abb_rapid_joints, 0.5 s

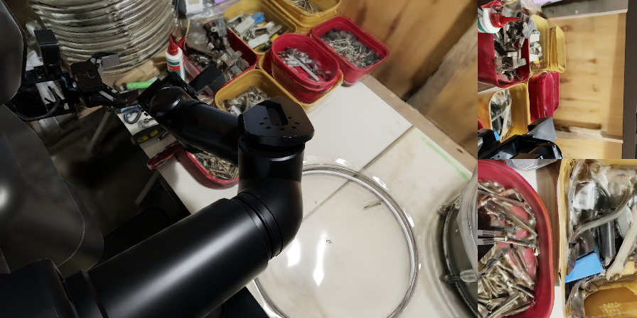R joints -73 -1 115 -94 -147 -12 -83, 330 78 63, 27 -20 -94, 1 -98 21, 3. L joints 71 11 7 -152 10 4 -1, 261 231 222, 96 -12 -24, -12 -99 1, 107. Camera 167 -280 761, 26 34 -90, 80 -60 0
T_ROB_R: MoveAbsJ [-73.3,-1.0,114.8,-94.0,-147.2,-12.3,-82.5], vmax, fine, tool0;
T_ROB_R: g_MoveTo 3.4;
T_ROB_L: MoveAbsJ [70.6,10.8,6.8,-151.6,10.2,3.9,-0.8], vmax, fine, tool0;
T_ROB_L: g_MoveTo 106.6;

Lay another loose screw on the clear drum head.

T_ROB_R: MoveAbsJ [-79.0,-1.8,114.2,-99.2,-151.3,-14.2,-83.7], vmax, fine, tool0;
T_ROB_R: g_MoveTo 0.0;
T_ROB_L: g_MoveTo 105.9;
